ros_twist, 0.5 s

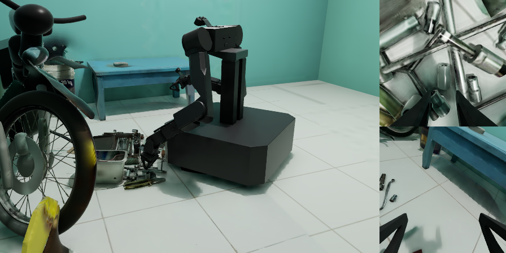R 558 -238 336, 93 -1 -36, 10 -95 29, 99. L 290 421 48, 27 0 -96, 10 -99 3, 33. Base. Camera -770 1704 879, 49 -80 -34, -85 -53 0

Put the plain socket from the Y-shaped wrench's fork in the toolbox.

right_twist: {linear: {x: 0.000, y: 0.000, z: 0.000}, angular: {x: 0.00, y: 0.00, z: 0.00}}
right_gripper: {position: 0.099}
left_twist: {linear: {x: 0.014, y: 0.002, z: -0.013}, angular: {x: 0.00, y: -0.01, z: 0.06}}
left_gripper: {position: 0.034}
cmd_vel: {linear: {x: 0.000, y: 0.000}, angular: {z: 0.000}}
